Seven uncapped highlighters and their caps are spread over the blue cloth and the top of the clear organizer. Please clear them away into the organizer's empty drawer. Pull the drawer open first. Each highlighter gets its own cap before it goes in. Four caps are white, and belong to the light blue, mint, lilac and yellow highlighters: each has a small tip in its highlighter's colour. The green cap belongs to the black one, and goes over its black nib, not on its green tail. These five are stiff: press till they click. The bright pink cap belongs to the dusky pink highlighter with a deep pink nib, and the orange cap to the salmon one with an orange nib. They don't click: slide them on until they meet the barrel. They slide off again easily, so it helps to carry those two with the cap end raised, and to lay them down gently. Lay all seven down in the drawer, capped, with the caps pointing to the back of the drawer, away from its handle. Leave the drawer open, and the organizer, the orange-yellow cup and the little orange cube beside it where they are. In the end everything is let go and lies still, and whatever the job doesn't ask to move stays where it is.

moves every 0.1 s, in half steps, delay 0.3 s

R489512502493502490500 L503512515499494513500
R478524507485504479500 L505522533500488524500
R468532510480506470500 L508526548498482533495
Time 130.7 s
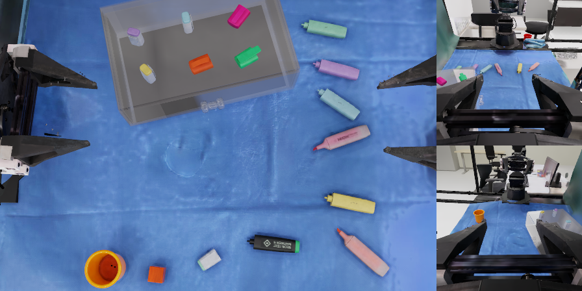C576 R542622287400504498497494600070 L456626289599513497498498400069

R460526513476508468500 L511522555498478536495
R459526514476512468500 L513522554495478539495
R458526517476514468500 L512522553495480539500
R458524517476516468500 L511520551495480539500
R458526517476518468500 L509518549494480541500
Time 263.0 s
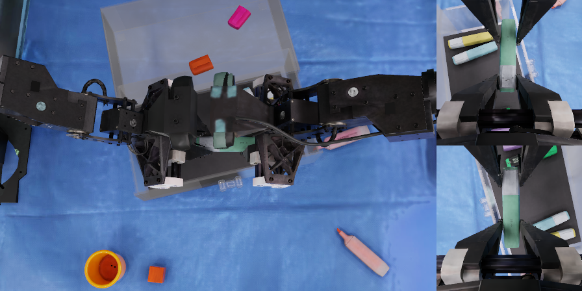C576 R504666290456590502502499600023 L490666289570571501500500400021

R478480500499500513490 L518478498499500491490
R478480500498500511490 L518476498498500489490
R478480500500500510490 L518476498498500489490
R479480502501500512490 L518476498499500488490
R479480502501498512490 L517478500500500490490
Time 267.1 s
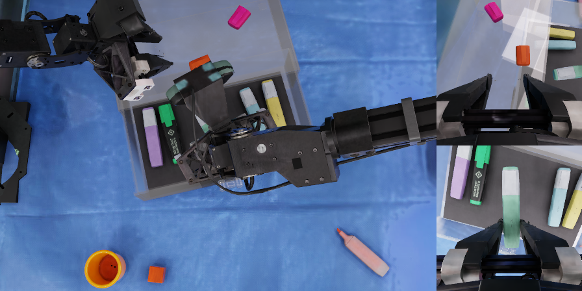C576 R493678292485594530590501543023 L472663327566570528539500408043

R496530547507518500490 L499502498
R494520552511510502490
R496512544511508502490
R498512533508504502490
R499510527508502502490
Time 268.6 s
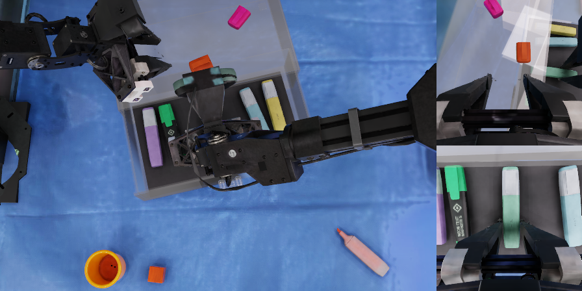C576 R490692301490592539597501523023 L471664327565570528539500408043

R512500514
R511500512
R508500509
R502498503
hold
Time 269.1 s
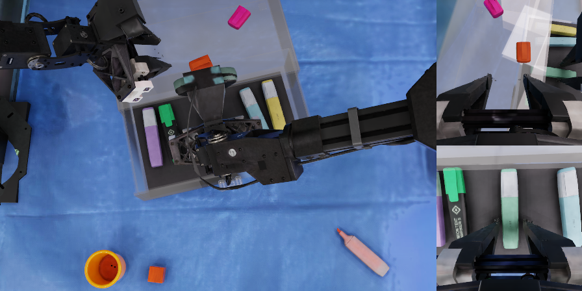C576 R491693302491591540597499522032 L471664327565570528539500408043

hold
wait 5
R496486501
R493476500
R486452497
R481434496
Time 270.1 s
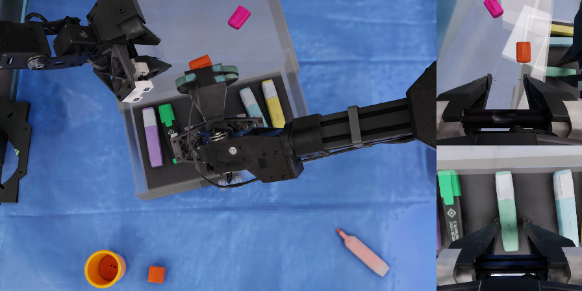C576 R492693303493591540597498522032 L471664327565570528539500408043

R484412491499500513500
R492404484499502520500
R496402481499502523500
R501436484499502516500
R522456465500496510500 L506502498
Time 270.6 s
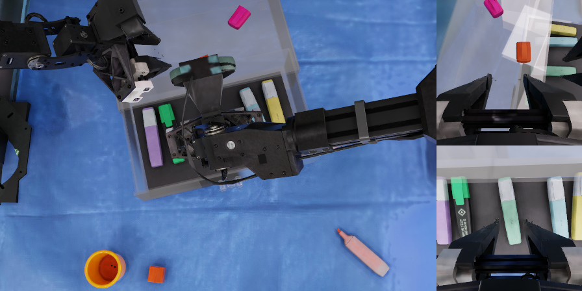C576 R490681303490591540598501522032 L471664327565570528539500408043

R543466449500494507500 L513502498
R533474453500494507500 L513502498
R538484450501492504500 L522502497501504502500
R548498450501492502500 L530502499
R560498442501490502500 L535504495
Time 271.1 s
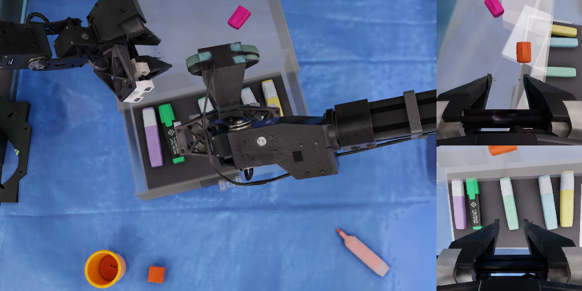C576 R495670298483590540597509522032 L471665327565571528540500408043

R563498436500488500500 L537504494
R562500438500486500500 L538502496
R563502440501486502500 L538504496
R564504442501486502500 L537504497
R563502440499484503500 L537502497
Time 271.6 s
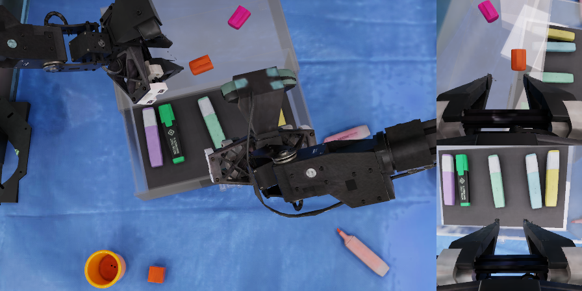C576 R507669288480590539596509528032 L477666326565571528540499408043

R566506440499482503500 L535502495
R566506440499482503500 L534502496
R564508442501482502500 L523500499
R564510442500482500500 L513498501
R565518443500480500500 L508496502
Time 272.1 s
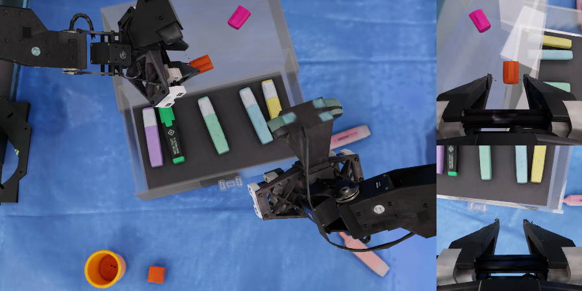C576 R521668277473589536592512538032 L484667326565571528540500408043

R565522443500478500500 L506496501
R565530443502478499500 L506498501
R565536446502478496500 L506498501
R562542448505478494506 L504498499
R561548451506478491506
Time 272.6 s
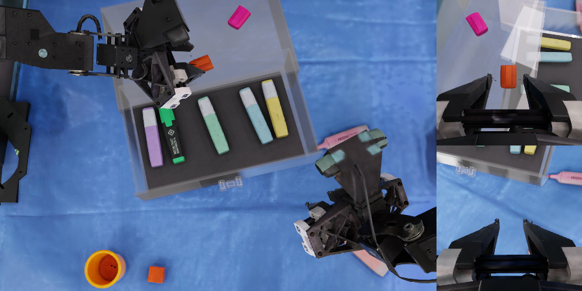C576 R534670266467589532586514550032 L485667326565571528540500408043

R559554455508478490507
R557558456508478490500
R541548472509486492500
R537546477509488492500
R535546481510488490500
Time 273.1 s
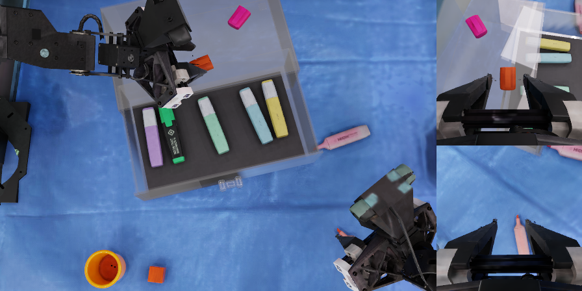C576 R546677256465589528577510563040 L485666326565571528539501408043

R537546480510486490500
R530538484509490492500
R527534489507492493507
R523532491508494494507
R524532493508494494505
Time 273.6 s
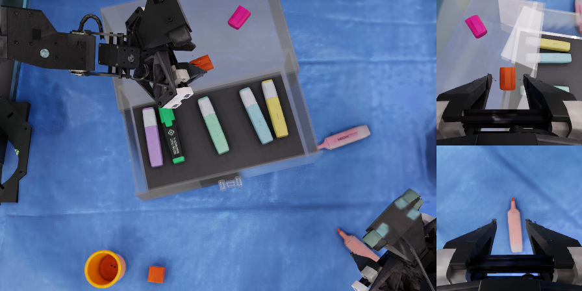C576 R552683251465589528572506569041 L485666325565571528539501408043

R523530491507494495500
R523530494505494494500
R521528495507494493500
R521528495507494493500
R519526496507496495500
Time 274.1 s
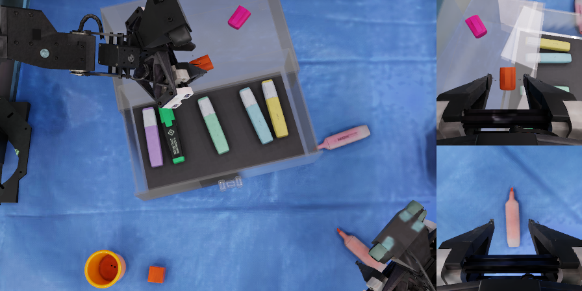C576 R555686248465589528569504572047 L485666325565571528539501408043

R516522499507496495500
R514520503507498495500
R512518504507498495500
R511516502505498497500
R511516505505498497500
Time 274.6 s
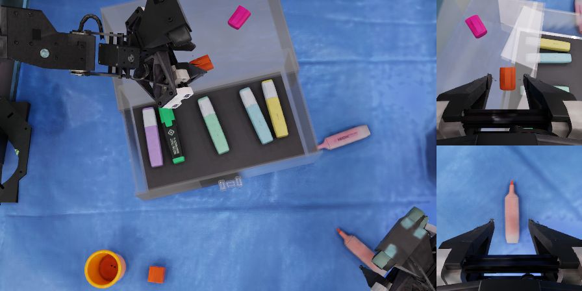C576 R556687247466589529568502574047 L485666325565571528539501408043

R509512503
R506508501
R503504501
hold
hold
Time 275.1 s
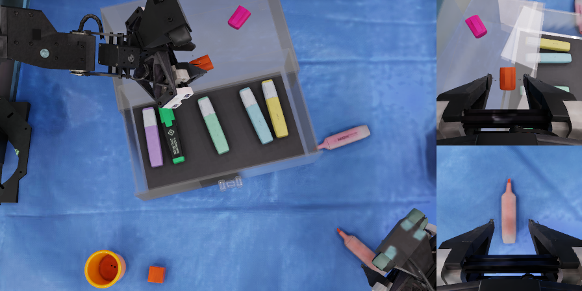C576 R557689248466589530567500574047 L485666325565571528539501408043

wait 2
R498508494500502500500 L502508503501498497500
R496514491 L503522505
R494520492 L505530504
R490522492 L504534502505504504500
R489518495 L502530503505504504500
R492518498 L502524503506504501500
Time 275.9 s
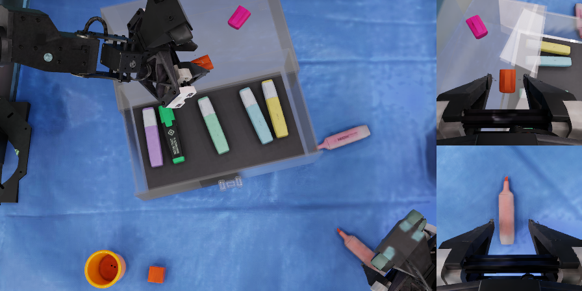C576 R558692248468589532568498574047 L487668326566570529541498409043

R493510500500502500495 L501514502506504501500
R494504502500502500495 L499508503506504501500
R496498501 L497504502
R496498501 L496504501
R496498501 L496502501
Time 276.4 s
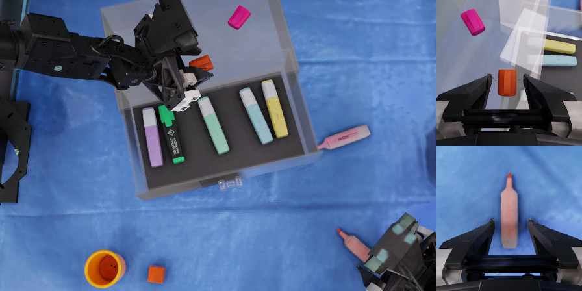C576 R557696247467589531567499574044 L488672326566569529541500409043

R496498501 L496504501
R494498499498502501460 L496504501501500502460
R494498499498502501460 L494504502501500502460
R494498499498500501470 L496504501501498502470
R498498497498500501476 L496502501500498500476
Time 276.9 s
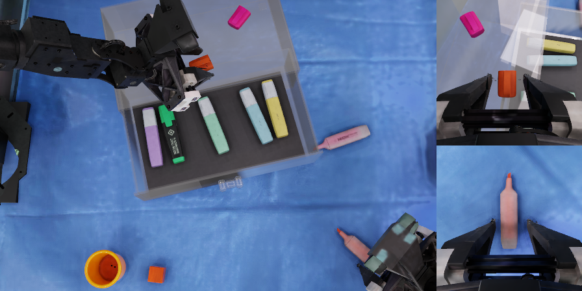C576 R557696247467589531567499574030 L488672326566569529539501408030

R498498497500500500476 L497502499498500501476
R498498497500500500476 L496504501498500501476
R490462500491492501490 L500482500501500497490
R484428501482482502490 L506460501503500491490
R472414516479480502490 L505458489503504491490
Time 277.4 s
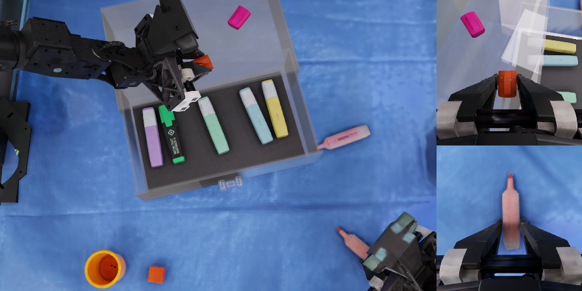C576 R556696247467589531568499574024 L488672326566569529540501408025

R471422532484480501490 L504460478503508493490
R475438539487484499490 L502470472502510496490
R473440538489482502490 L501478463501510497490
R471440539491480504490 L500480461499510498490
R472444536492480506490 L500482464499510498490
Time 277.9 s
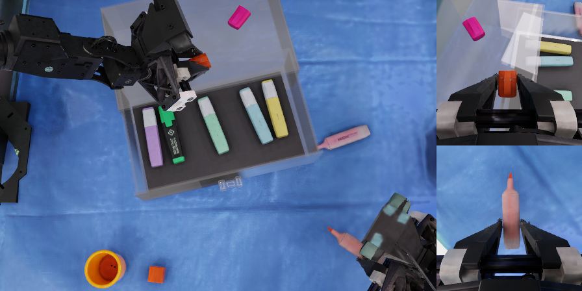C576 R550680250463592516556508582024 L487668324568567529537502407025

R465452541495480506490 L499482460499510498490
R458456545498480504490 L498484455499510498490
R463466535498486504490 L500484461499510498490
R454470536498488504490 L499484460499512498490
R447474539501484504490 L498484455499512498490
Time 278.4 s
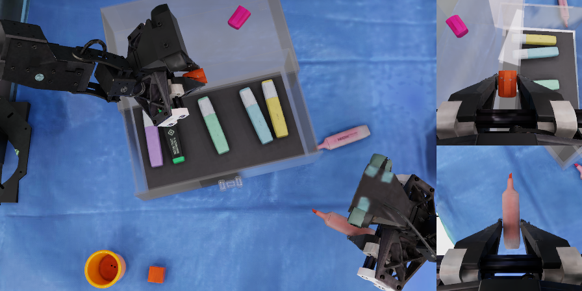C576 R543669259460591506541512590024 L485667316569569524530503405025

R437480550504484502490 L497484446498514497490
R436490556506486501490 L497484442498518497490
R435496554506484501490 L495484443499518498490
R434496552506482501490 L498484443496518498490
R433496555504480502490 L497484442496518498490
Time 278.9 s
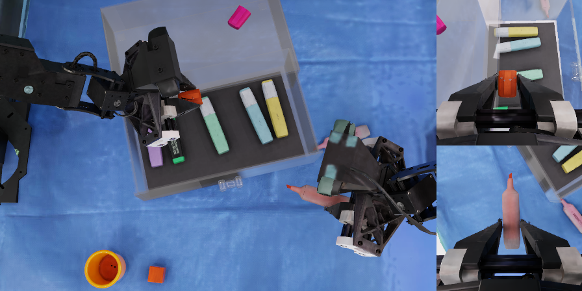C576 R533665270460591504530509595024 L483667307569570517520504402025

R435494554505480504490 L496484445493516497490
R453494534502488503490 L500484461495510496490
R458494527501490504490 L502484467495508496490
R458494524502486506490 L500486468498510497490
R459494528503486505490 L501486466498510497490
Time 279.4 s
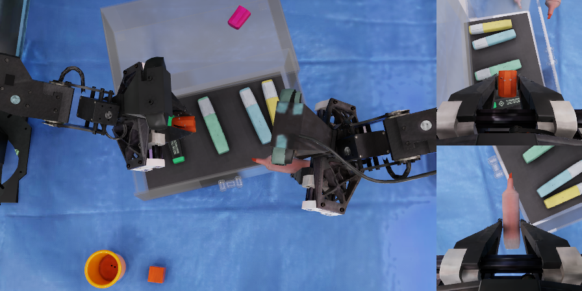C576 R521666283460592504517504598024 L481666296570571507507502400025

R467492523502492506490 L504486473497508495490
R467492513502492506490 L512486482497506495490
R468492507502490506490 L517488489
R470492506501492504490 L520486491
R472492505501494504490 L523486491
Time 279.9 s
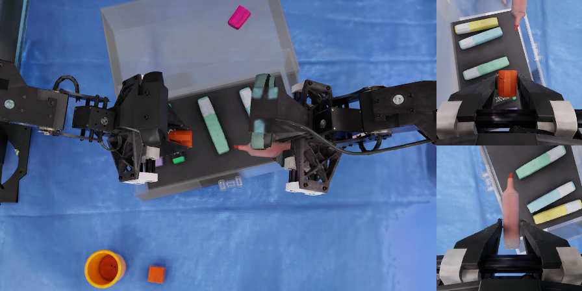C576 R516666288459591502508501600024 L480666291569572502501501400025

R473492504501494504490 L526484492501502494490
R475492502502492506490 L526484492501504494490
R475492502502492506490 L526484492501504494490
R478490503499496506490 L523484494
R483490500 L521484495498502494490
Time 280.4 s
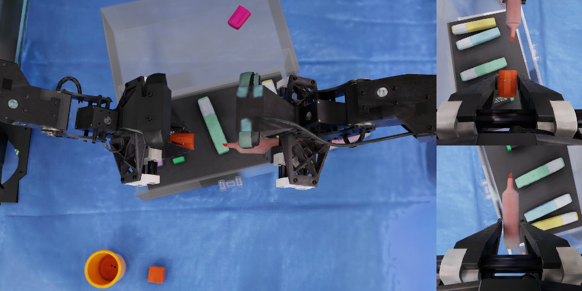C576 R512666289458591501503500600024 L482666291569572501501501400025

R487490499 L518486495
R489490498 L517486496
R491492497 L517484496498500494490
R492492498 L518484498501500494490
R493494497 L513488498
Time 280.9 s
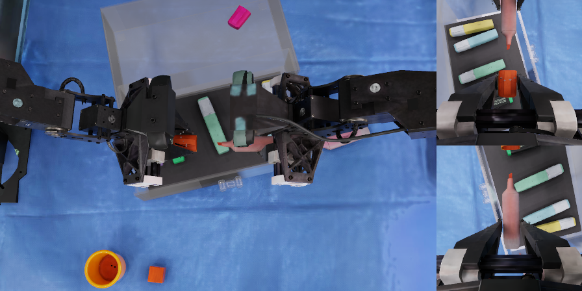C576 R510666290458591501501500600024 L482667290569573500500500400025

R494496499 L508492497
R497498499 L503496498
hold
hold
hold
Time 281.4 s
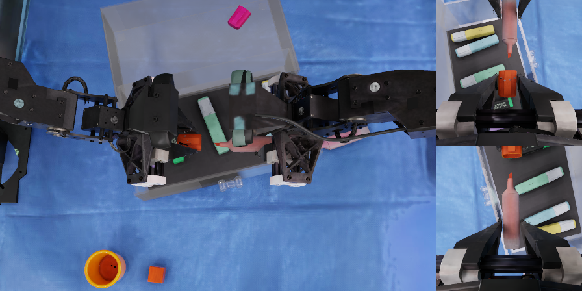C576 R509665290457590500501500600024 L484665290571571500500501400025

R494500502502500503490 L506500498498498497490
R487500502503502505490 L512502497497498495490
R488500501 L511502498
R494500499 L506500498
R496500498 L503500501
